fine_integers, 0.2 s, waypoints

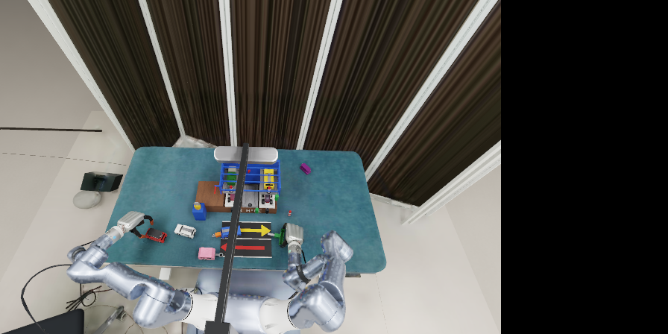R 351 -170 34, 11 63 -77, 99 -17 0, 79, tips -27 81 124, -38 147 135, -34 77 77, -48 82 64, -65 80 58. L 334 470 86, -13 -48 -87, 97 -24 -1, 55, tips -4 91 126, 11 134 149, 13 82 72, 32 78 72, 49 80 66. Camera -93 -35 1273, 56 3 -82, 5 -100 0
35127,-17027,3437,-19895,-16759,-7232,7872,-2729,8111,12376,-3838,14688,13479,-3426,7745,7703,-4757,8162,6447,-6522,8032,5809,33399,46992,8636,21794,17118,-5913,5465,-407,9069,12563,1134,13389,14854,1311,8171,7151,3238,7847,7222,4927,8012,6559

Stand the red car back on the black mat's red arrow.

35121,-17015,3423,-19899,-16766,-7230,6651,-2735,8084,12394,-3842,14654,13481,-3426,7745,7703,-4757,8162,6447,-6522,8032,5808,33438,46706,7349,21811,16993,-6004,6248,-416,9154,12480,1136,13363,14852,1311,8171,7150,3238,7847,7221,4927,8012,6559
